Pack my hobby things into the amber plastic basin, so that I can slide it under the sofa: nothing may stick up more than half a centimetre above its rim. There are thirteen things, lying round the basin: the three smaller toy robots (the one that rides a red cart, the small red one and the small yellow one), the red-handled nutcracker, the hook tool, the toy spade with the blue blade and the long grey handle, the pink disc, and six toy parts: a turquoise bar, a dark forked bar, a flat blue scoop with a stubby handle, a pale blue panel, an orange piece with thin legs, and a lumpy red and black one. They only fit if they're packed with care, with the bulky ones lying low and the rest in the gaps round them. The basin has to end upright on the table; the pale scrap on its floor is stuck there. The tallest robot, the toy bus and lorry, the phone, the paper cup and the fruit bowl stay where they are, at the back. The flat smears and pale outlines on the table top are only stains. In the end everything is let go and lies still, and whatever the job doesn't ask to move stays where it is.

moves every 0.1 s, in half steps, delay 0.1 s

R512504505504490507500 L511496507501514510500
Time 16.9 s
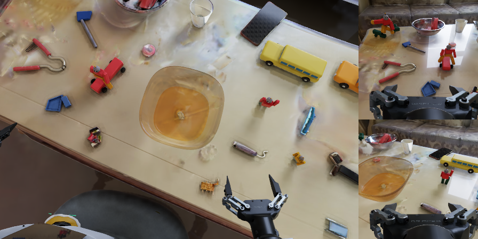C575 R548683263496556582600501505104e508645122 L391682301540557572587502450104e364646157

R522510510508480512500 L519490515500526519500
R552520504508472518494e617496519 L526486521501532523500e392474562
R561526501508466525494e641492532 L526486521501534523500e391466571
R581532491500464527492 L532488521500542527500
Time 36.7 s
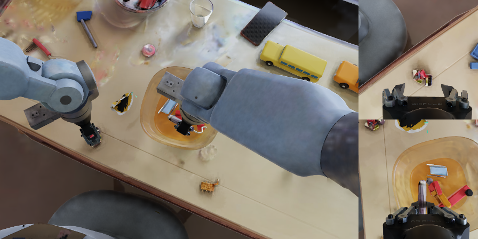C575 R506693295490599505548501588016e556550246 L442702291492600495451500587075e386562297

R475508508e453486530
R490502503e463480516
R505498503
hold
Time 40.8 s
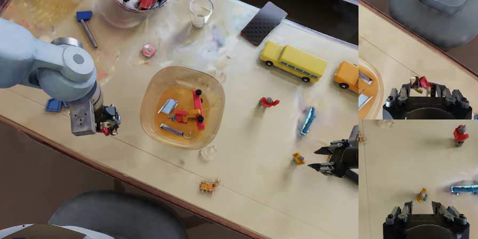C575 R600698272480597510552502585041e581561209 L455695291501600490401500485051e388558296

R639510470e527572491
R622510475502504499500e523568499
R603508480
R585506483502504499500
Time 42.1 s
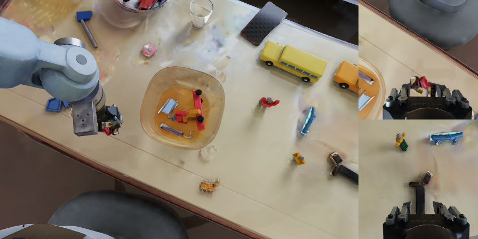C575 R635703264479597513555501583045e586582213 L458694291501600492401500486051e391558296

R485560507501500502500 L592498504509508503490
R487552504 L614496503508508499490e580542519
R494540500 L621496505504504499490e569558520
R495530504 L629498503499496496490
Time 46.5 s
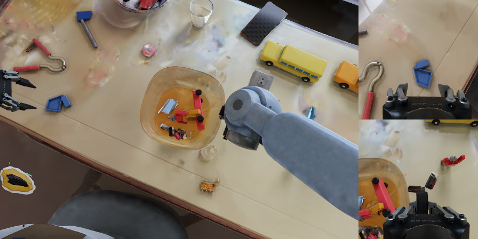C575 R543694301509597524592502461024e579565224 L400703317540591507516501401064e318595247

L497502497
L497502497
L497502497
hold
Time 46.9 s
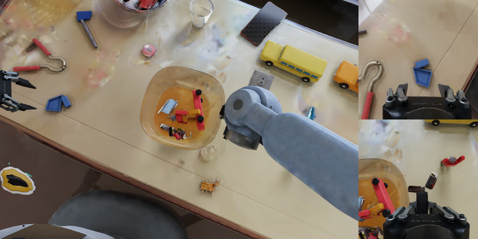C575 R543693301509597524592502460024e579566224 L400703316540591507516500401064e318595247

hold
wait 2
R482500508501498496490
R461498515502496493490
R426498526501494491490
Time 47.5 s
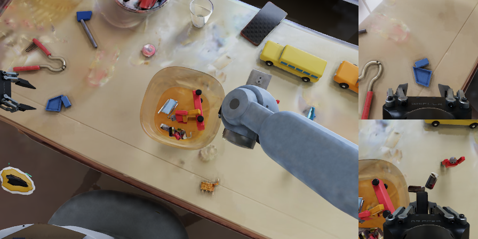C575 R542693302511596525592500461024e578566227 L400703316540592507516501401064e318595246

R407498530503494491490e465524581
R388498538502494493490e464542583
R378502537501496497490
R376498546501498504490
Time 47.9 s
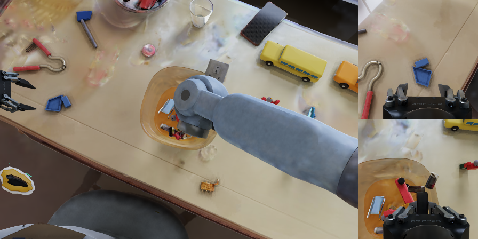C575 R523693308516595526593495463024e570570242 L400703316540592507516501401064e318595246

R382496544498502507490e454548572
R404512541498504507490e468570557
R414532532497504509490
R455560517
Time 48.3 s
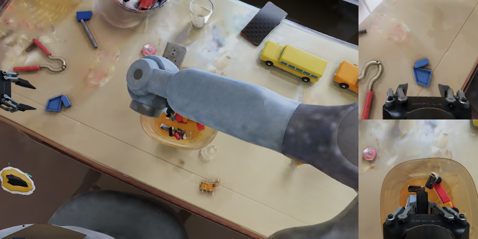C575 R502694316512596525593498463024e561579256 L400703316540592507516501401064e318595246

R484576509e495582518
R501578497e508590504
R498568492
R497544499
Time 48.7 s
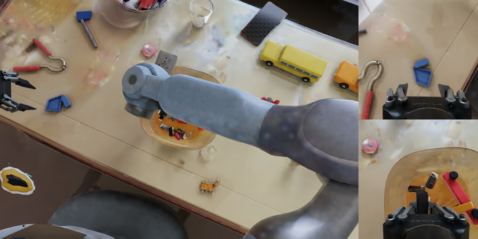C575 R498708318511596524593499462024e559593260 L400703316540592507516501401064e318595246

R498532501e504548494
R497518499500500500514e508546491
R496512495500500500509
R498502501500500500506
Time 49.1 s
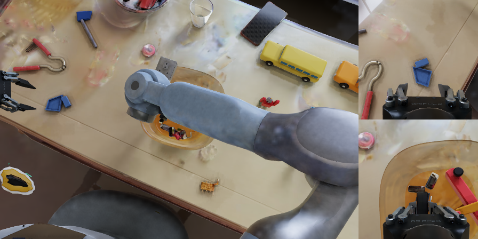C575 R498713318511596524593499462028e559600259 L400703316540592507516501401064e318595246

hold
R497480499
R497460499
R497428503
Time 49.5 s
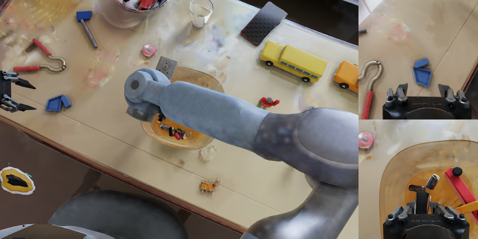C575 R498711318512596524592498462032e560600259 L400703316540592507516501401064e318595246

R496408501e520474483
R513402502504498501500e532474469
R528410497
R575448491522496495508
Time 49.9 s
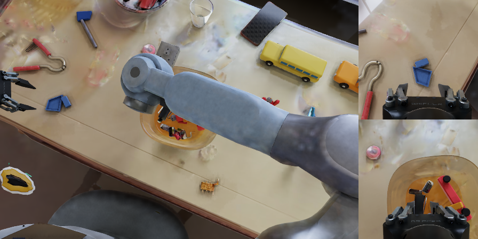C575 R500695318512596525592499462032e565595253 L400703316540592507516501401064e318595246

R606478489539494490508
R624510462538494488513
R621510465538492488509
R625512464538494488513
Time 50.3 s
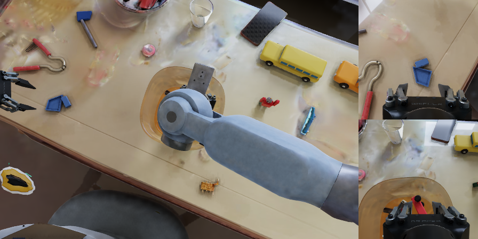C575 R523689318517585550594501465043e579592233 L400703316540592507516501401064e318595246

R625514464540494487509
R625518464540494487512
R627520465538496488508
R619520470532498490510
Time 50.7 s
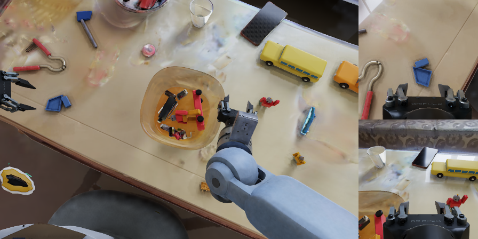C575 R549689314521562575596502471057e589595205 L400703316540592507516501401064e318595246

R612516475529500491507
R584514481522500491507
R565512485517500493500
R531508492508500498500
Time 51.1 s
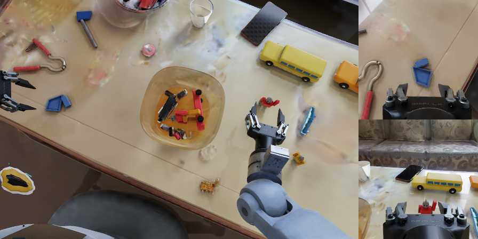C575 R568690311524544587596501473066e590597191 L400703316540592507516501401064e318595246

R517506493e499492504
Re501492508
R497498503
R497500503
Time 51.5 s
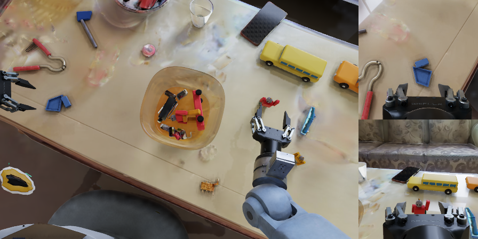C575 R571691309524542587596501473067e590596191 L400703316540592507516501401064e318595246

hold
hold
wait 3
L507516502
L516532503
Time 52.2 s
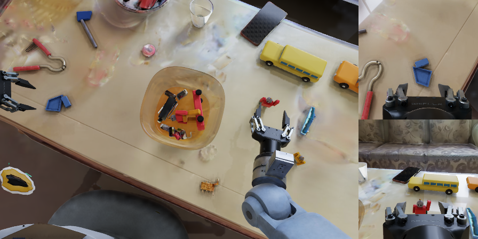C575 R571691310524542587596501473067e590596191 L400704316540591507516501401064e318595247

L521550501
L523558499
L516552499
L512542498
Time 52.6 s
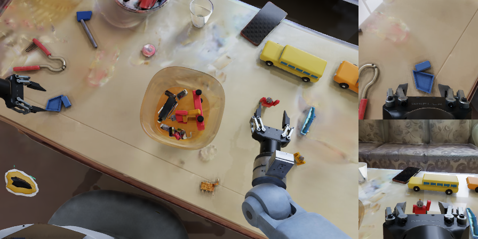C575 R571691310524542587596501473067e590596191 L404712317540591508516501401064e321596254

L509534501
L510530499
L506520500498500501465
L502512499498500501465e509492516
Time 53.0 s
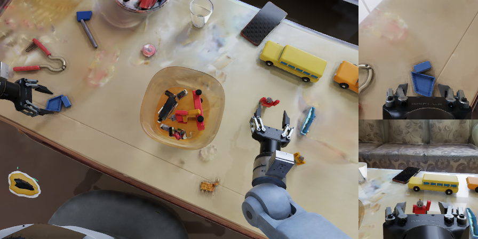C575 R571691310524542587596501473067e590596191 L407718317540591507516501401060e323597258

L500506500500500500474e506490511
L498504501501500502485
L496504501501500502485
L498504501499500503485
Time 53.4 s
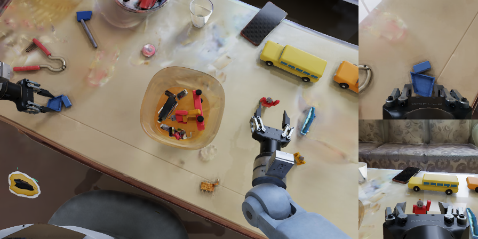C575 R571691310524542587596501473067e590596191 L407718317540591507516501401044e324596260

L498482501
L496462499
L506428500
L516404503
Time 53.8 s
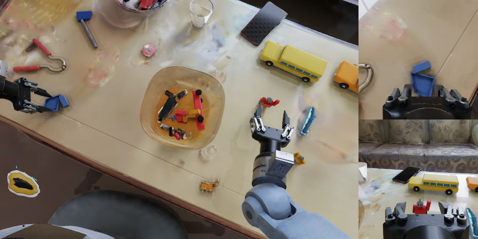C575 R571691310524542587596501473067e590596191 L406714316538592505516499401044e323595258

L558408498503506497490
L593426489504512499490
L624444473502520499490
L636452471502522499490
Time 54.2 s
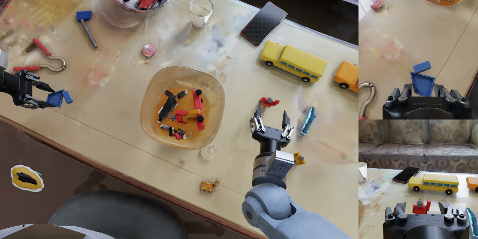C575 R571691310524542587596501473067e590596191 L418700314538592504512500401044e324593259

L641462467502522499490
L641468467502522499490e581464602
L640478465499524498490e598458603
L633484470503524501490
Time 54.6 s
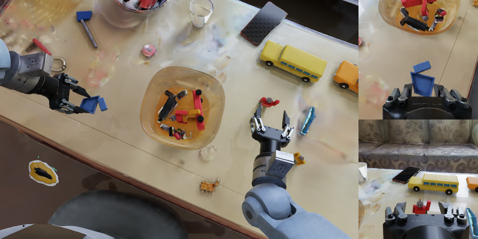C575 R571691310524542587596501473067e590596191 L446693308539592499497500400044e338589277

L634490472503520501490
L639494468500520500490e629476580
L639500470499522498490e641472572
L634506478502522499490
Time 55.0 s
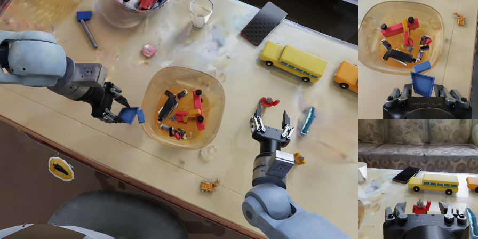C575 R571691310524542587596501473067e590596191 L473691300539592492482500402044e361585295

L618510481502518499490
L607510480499514498490e619484529
L585508483499510498490e602472516
L563510494504510501490
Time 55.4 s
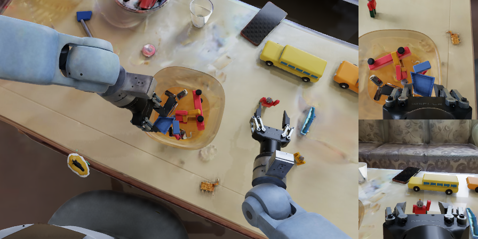C575 R571691310524542587596501473067e590596191 L496693295538591487470499405044e385583303

L534506500
L513500500e517492501
L503498501e504490499
hold
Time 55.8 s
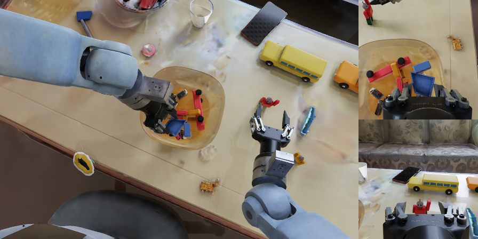C575 R571691310524542587596501473067e590596191 L502694294538592487467501406044e394581304

hold
L503498501
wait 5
R503514510 L500520500497500499490
R506530519 L501540497
R508546525 L496554495e527512504
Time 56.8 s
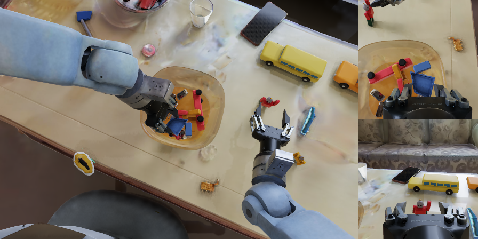C575 R571693311524542587596502473067e590597194 L503696295539591487467501406044e395581304

R511554528 L498554492496500501490e530508503
R510546524 L495542497
R511536520 L496532501
R507528517e493506538 L499520498500500500514
